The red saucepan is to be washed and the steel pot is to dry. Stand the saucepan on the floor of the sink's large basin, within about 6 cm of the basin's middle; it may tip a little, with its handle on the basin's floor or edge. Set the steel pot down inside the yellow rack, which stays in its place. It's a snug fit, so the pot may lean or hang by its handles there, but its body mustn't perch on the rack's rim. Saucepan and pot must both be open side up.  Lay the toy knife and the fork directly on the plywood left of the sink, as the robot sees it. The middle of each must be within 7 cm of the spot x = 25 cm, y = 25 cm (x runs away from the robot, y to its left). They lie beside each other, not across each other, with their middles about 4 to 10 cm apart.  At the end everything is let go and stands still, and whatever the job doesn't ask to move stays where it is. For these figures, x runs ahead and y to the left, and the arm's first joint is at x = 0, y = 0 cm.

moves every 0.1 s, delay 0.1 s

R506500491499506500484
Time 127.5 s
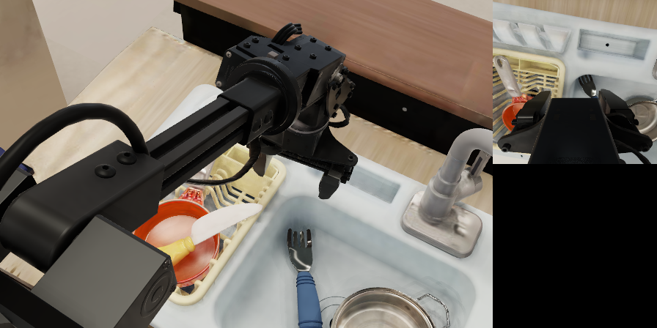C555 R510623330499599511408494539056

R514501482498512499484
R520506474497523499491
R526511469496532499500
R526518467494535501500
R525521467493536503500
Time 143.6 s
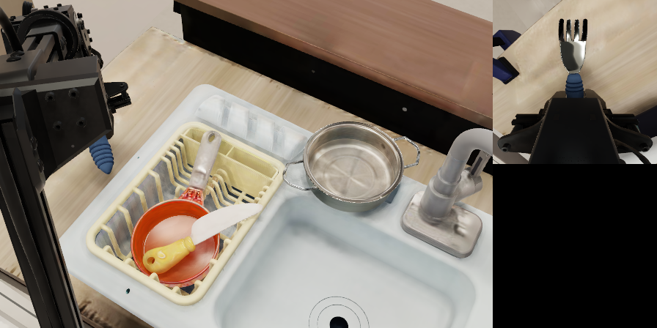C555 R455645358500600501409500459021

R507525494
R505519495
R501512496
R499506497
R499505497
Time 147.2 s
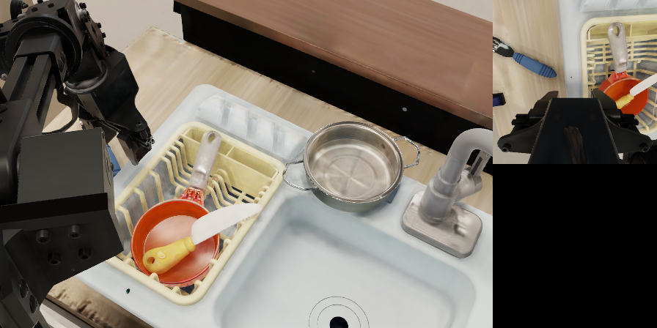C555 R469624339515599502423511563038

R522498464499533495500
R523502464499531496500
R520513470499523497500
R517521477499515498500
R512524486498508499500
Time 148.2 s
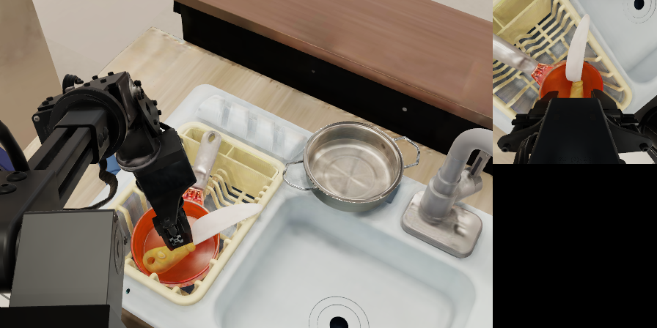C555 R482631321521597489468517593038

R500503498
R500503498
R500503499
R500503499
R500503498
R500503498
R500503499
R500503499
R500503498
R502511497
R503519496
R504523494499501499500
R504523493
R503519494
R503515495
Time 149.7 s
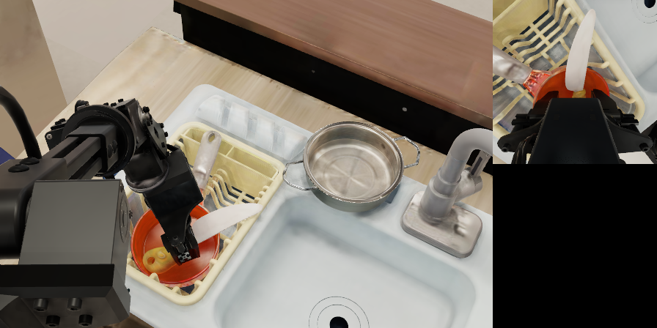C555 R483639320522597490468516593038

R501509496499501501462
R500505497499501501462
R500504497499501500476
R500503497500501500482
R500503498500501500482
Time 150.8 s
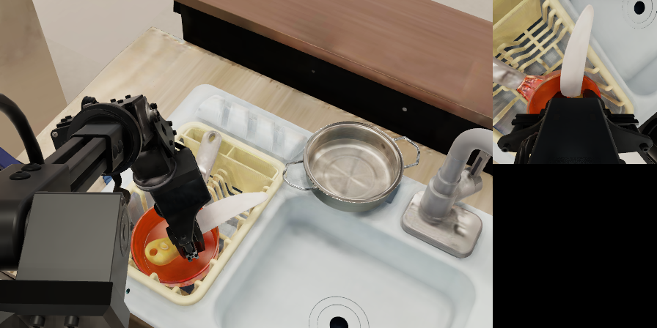C555 R485635319523597488468519593019

R507478502502501502490
R503489501
R500497501
hold
R498501500
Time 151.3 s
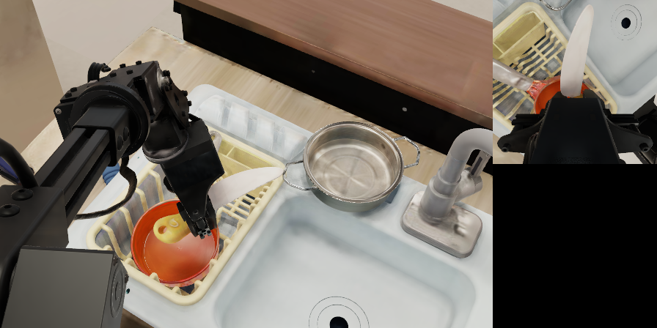C555 R488627320522597490468517593019

R498501499
R498501499
R498501500
hold
R498501499
R498501499
R498502499
R498502499
R498501500
R492495503500495502490
R485489507500490503490
R473493515499481506490
R463500520497473509490
R460505521497468510490
R461509521496466510490
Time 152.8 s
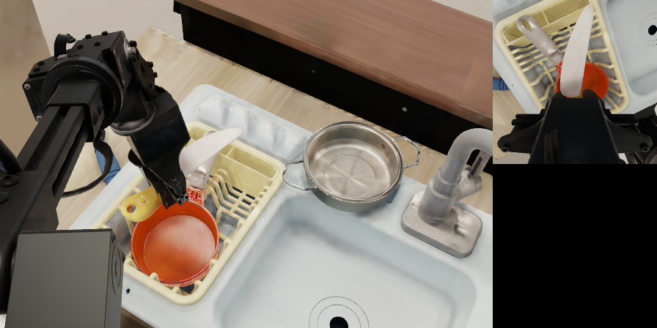C555 R478624327516599495440514579019

R463511519494466510490
R464513516492466510490
R466515514491466509490
R467517515491465507490
R467520513490466506490
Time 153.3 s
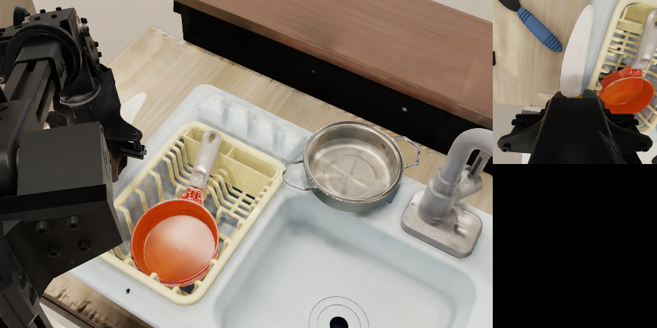C555 R462628336505599490404508526019

R468523513490467505490
R473527510490470503490
R478530509490472501490
R485532506492477500490
R489533504495482500490
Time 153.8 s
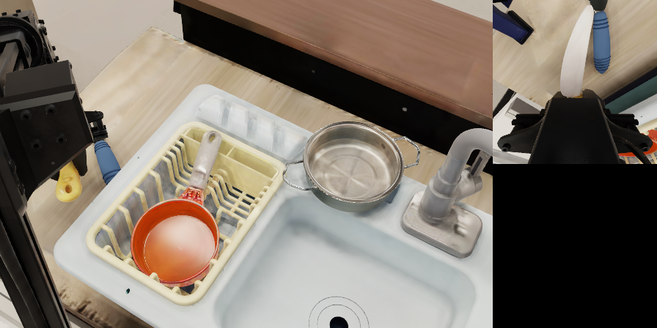C555 R450639342508597478404501471019

R495532499496488500490
R500531495496493499490
R501525494497497499490
R501519496
R500511497
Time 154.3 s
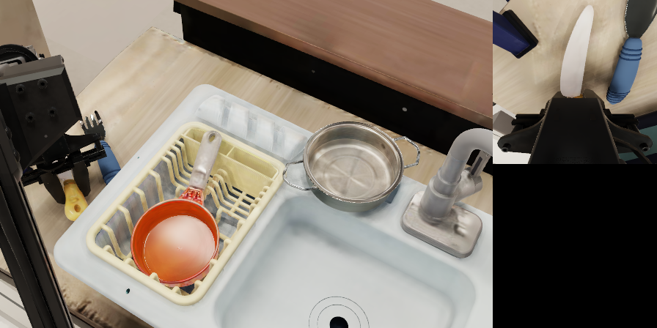C555 R449652343512596475410500457019

R499506496
R499504497
R500504497
R499504497
R499504497
R499504497
R500504497
R499504497
R499504497
R500503497
R499503497
R499503497
R499503498500499500516
R499503498500499500516
R499503497499499500513
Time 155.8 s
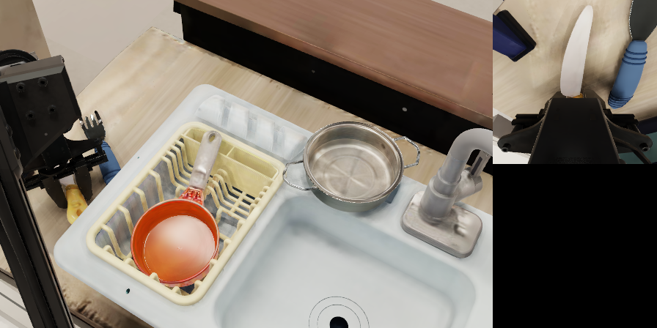C555 R449653343512596475410500457026

R500503497
R500503497
R499504497
R499503497
R497492502500500500500
R496481507501500500500
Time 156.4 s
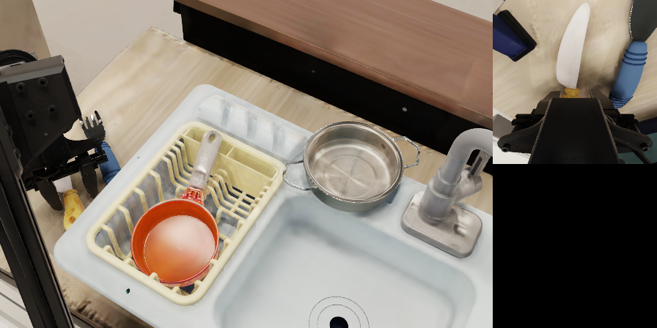C555 R449653343512596474410499456034

R496473500500501499509
R498467492500502499509
R505463485504509502505
R512460483509516505500
R521461483512521505500
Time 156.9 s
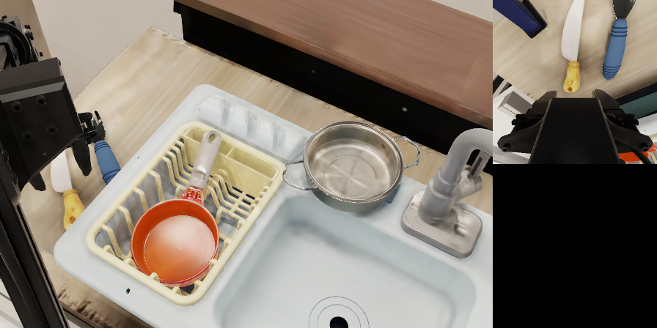C555 R449638341510597477408501461042

R526464485513524505500
R532469488513525503500
R536473491514525501500
R541478495515524500500
R543482496514524500500
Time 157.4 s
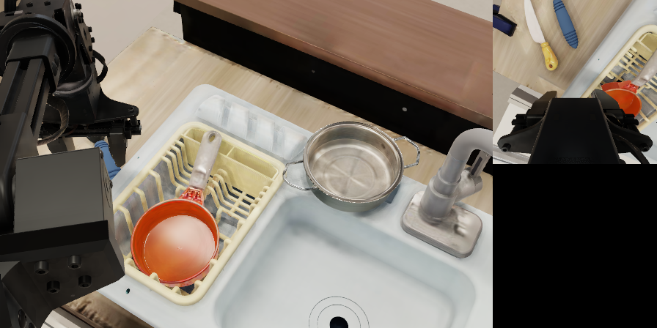C555 R464621335500600499400500500042

R547489500512521498500
R548495504510518498500
R538512505504512500500
R528525506500506501500
R513527503498502501500
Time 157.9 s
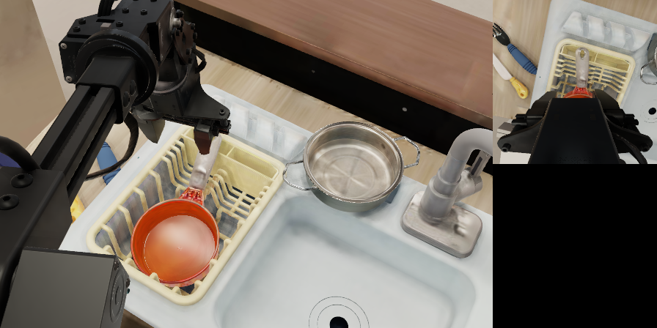C555 R485618337505598517404500529042

R505525500498502501500
R500515499
R499508499
R499505499
R498504499
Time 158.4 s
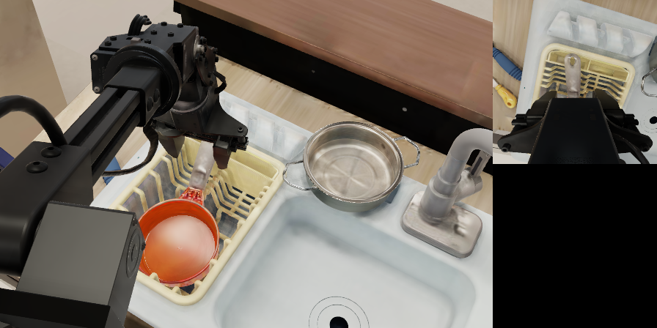C555 R488624338505599515404501530042

R499503499
R499504499
R499504499
R499503499
R499504499
R499504499
R499504499
R499504499
R499503499
R499503499
R499502500
R499502500
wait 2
R499509501
R499517502
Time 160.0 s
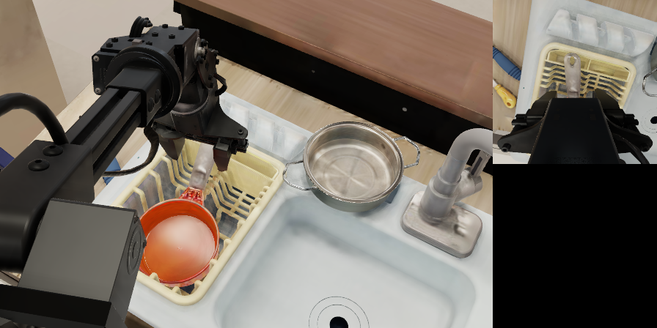C555 R488625338505599515405500530042

R499521501
R499520501
R500517501
R500513501
R499507500499500501460
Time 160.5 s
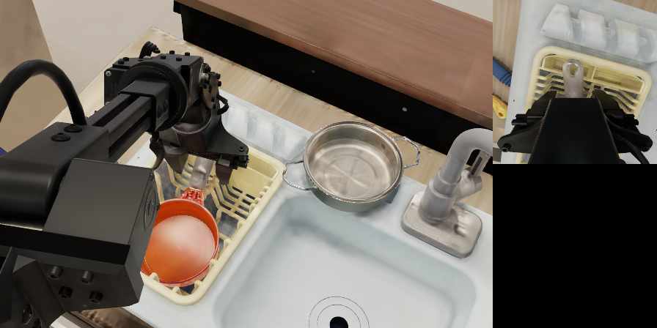C555 R488634339505599515405500530042

R499503499500500501460
R500501500500500500472
R500501500500500500481
R499501499500500500481
R500501499500500500481
R501490501
R501479503502500500490
R502469505
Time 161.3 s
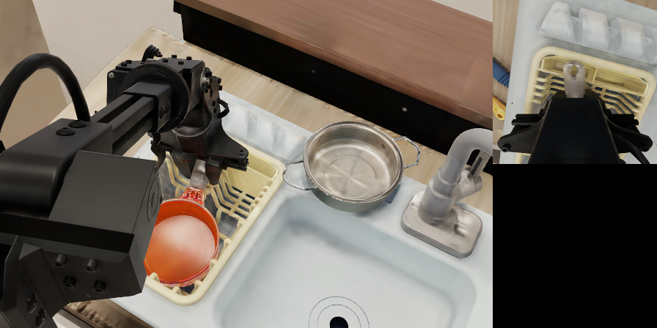C555 R488634339504599515405500530020

R503461506
R504465508
R503471507
R502483504
R501492502
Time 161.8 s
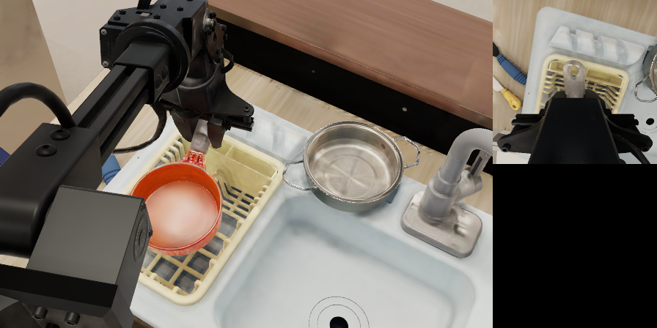C555 R489620341504599515405499530020

R501497501
R500497501
R501498501
hold
hold
hold
R500498500
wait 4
R506499492498503501490
R512498484497506501490
R523499475496515502490
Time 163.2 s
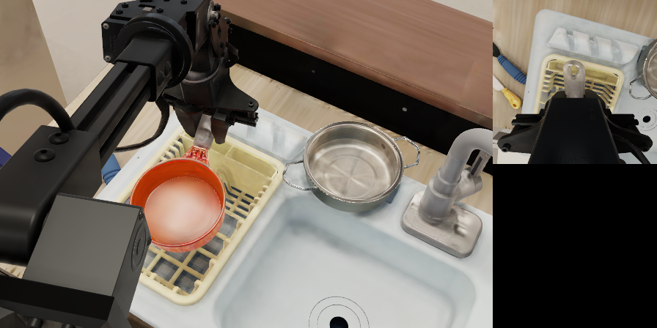C555 R491618340504599515405499532020

R529500468496521503490
R533503465495526504490
R533504465494528505490
R532509466493529506490
R531512466493530507490
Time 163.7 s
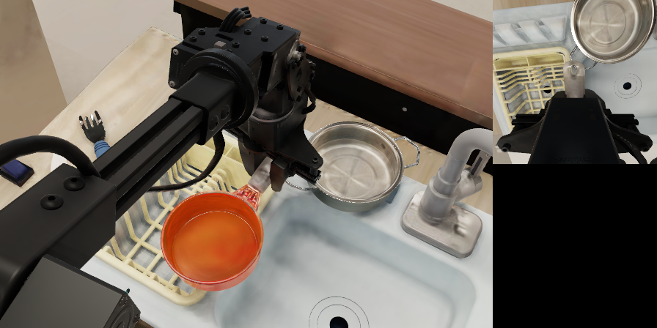C555 R506618326503600506424498565020

R531513468495531508490
R532511470496531507490
R533516471497530507490
R533519473498528506490
R528524477499525506490
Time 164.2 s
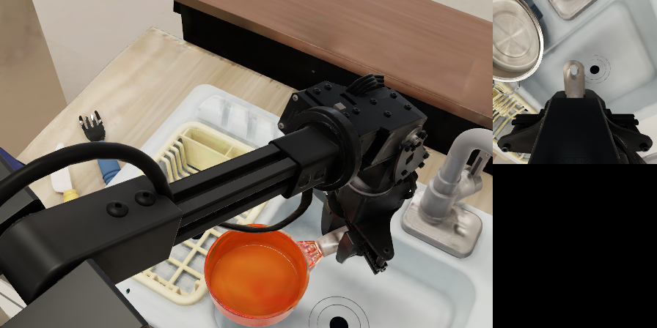C555 R521624310492600500466497594020

R524527481500522505490
R513532488499518505490
R504536493498515505490
R500533498499508504490
R498529499499504503490
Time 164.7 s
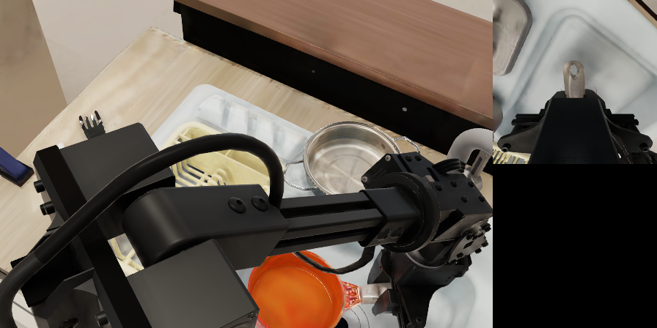C555 R530636304486599504497496600020

R498523499
R498518499500500501490
R498511499
R497506499
R498503499
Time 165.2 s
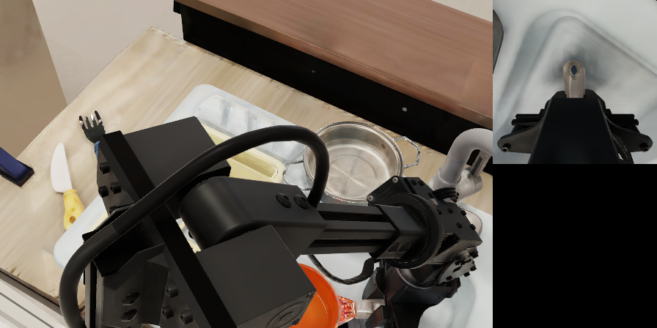C555 R530644304485599504499496600020

R498503500
R498503499
R498503499
R498503500
R498502500
R498503499
R499503500
R498502500
R498503499
R499503500
R498502500499500501519
R498503500499500501519
R498503500500500501516
R498503499
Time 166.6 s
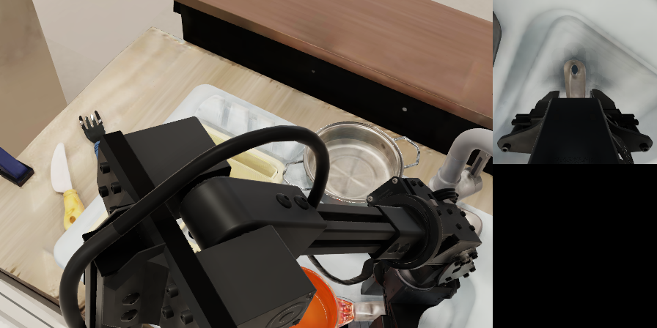C555 R530644304485599504499496600037

R498503499
R499502500
R499502500
R502491499499501499500
R504480499499501498500
R501469505
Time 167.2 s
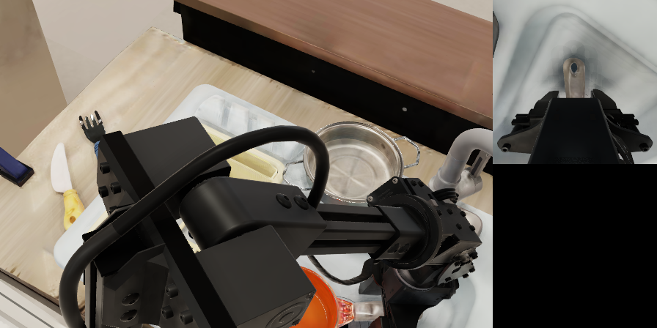C555 R529643304484599504499496600038

R498462512500498498500
R491459524500501497500
R485459536499505496500
R484465545498507495500
R485472549497509494500
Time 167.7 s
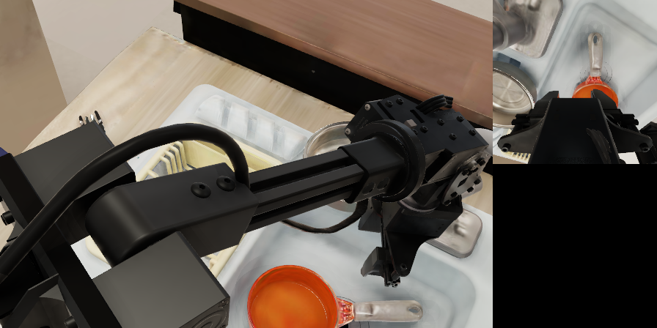C555 R526624314487599504508497600038

R490477553497510494500
R494479556497510493500
R503488555496509494500
R509495553497508495500
R513511540498505497500
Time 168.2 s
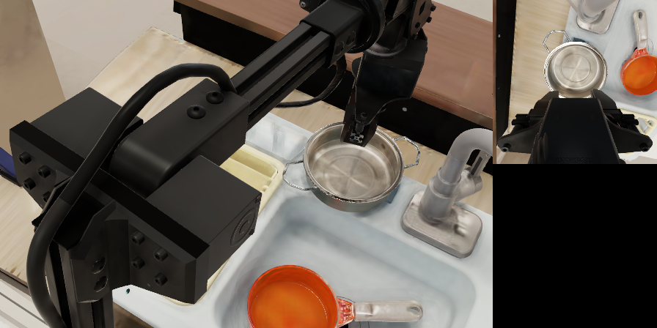C555 R525612340498600502528498596038

R514524527499502498500
R508528511
R501527502498501500500
R499516499
R499508499
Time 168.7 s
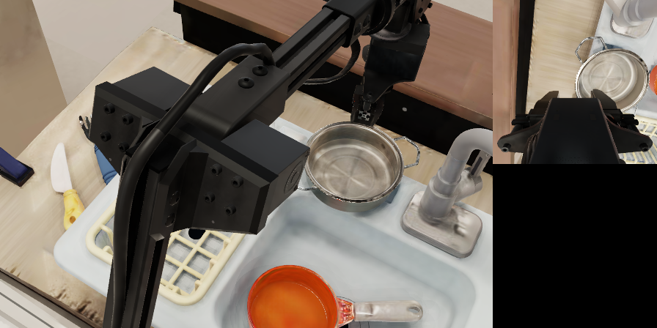C555 R529619349500600501531499595038

R499504500
R499504500
R499504500
R499505500
R499504500
R499504500
R500504500
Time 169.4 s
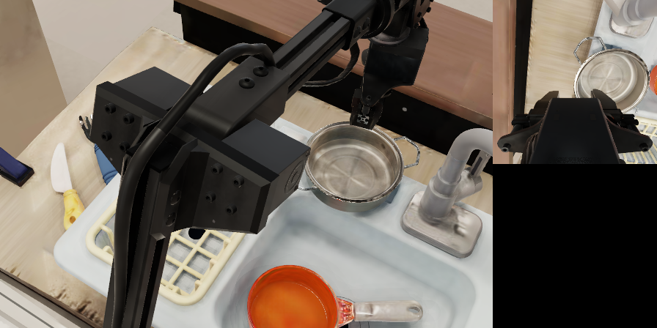C555 R529620349500600501531499595038

R500503500
R499503501
R500503500
R500503500
R499503501
R499503501
R500503500
R500502500
R499503501
R499510500
R499518500
R499523499
R499524498
R499519499
R498515499499500499500
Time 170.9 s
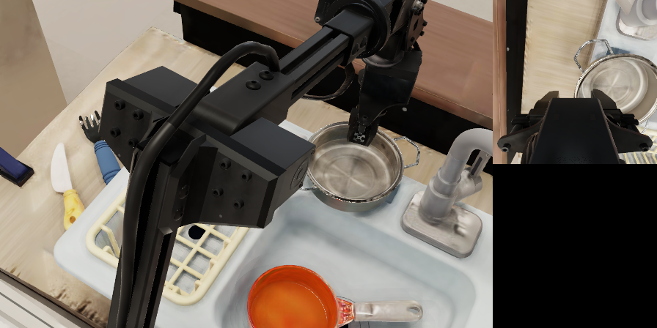C555 R529628349500600501532499595038

R499509500499499499462
R499505499499499500462
R499503501500499500477
R499503500499500500492
R499503500499500500492
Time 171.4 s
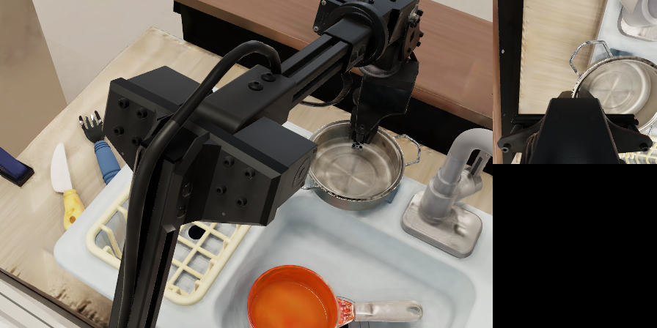C555 R529630348501600501532499595009

R499503500500499500492
R499493501
R499483501501500499492
R499481501
R499481502
R500488502
R499495502
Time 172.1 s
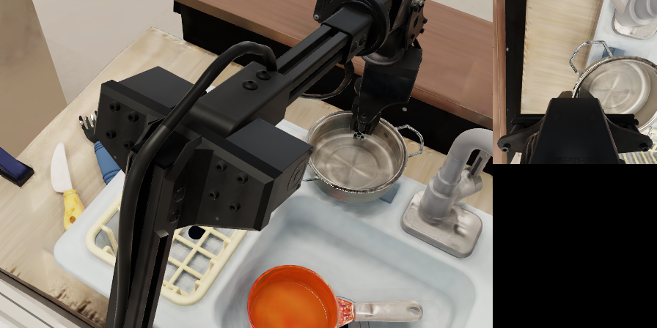C555 R529625348500600501532499595009

R499499501
hold
R499498501
R499498501
R499498501
R499498501
R499499501
R499498502
R499498501
R499498501
R499498501
R489495498500499501492
R479493495499499503492
R463492491499496504492
R451495488500493504492
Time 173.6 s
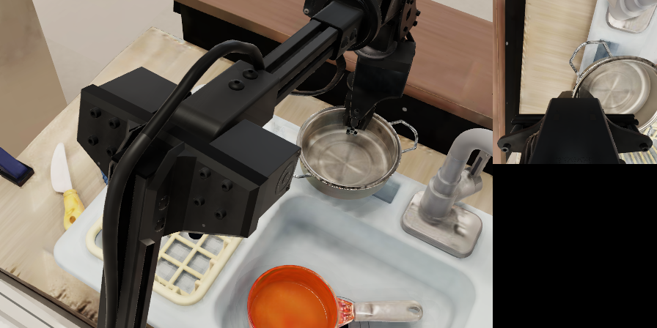C555 R525623347500600500531500595009

R443498486500491505492
R441499485499491506492
R442502484498492506492
R443504485498492505492
R451506487499494504492
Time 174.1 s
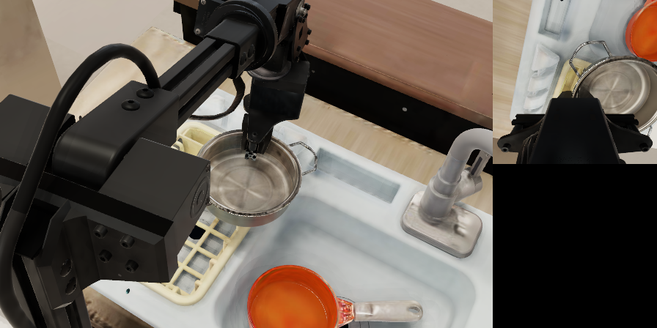C555 R498623339490599496517506598009

R457506489500496503492
R473511493499499501492
R483515496
R492511498
R496504498
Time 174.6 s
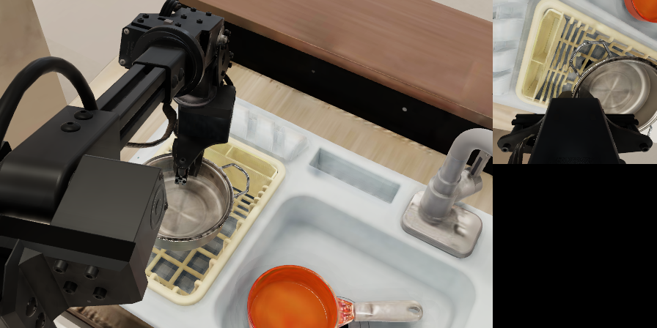C555 R484627335488599495513506599009

R497501500
R497502500
R498502500
R498502500
R497501500
R498501500
R498501500
R497502500
R498501500
R498501500
R499501500
R499501500
R499501500
R497509499
R496517498
R496521497499499501492
R498521498
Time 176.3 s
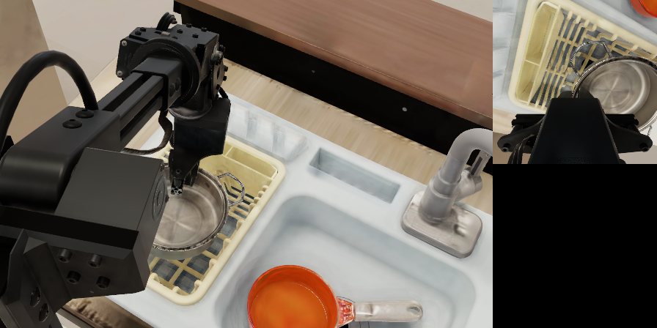C555 R483631335488599496513506599009

R499517499
R499513499
R499508499
R499504499
hold
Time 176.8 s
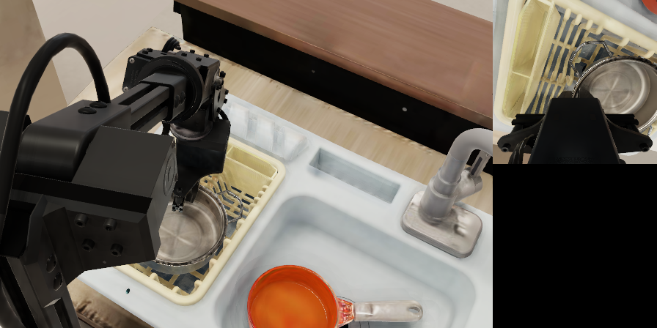C555 R482637335487599495514507599009

hold
hold
R499501500499499500518
R499501500499499500518
R499501500500499500515
hold
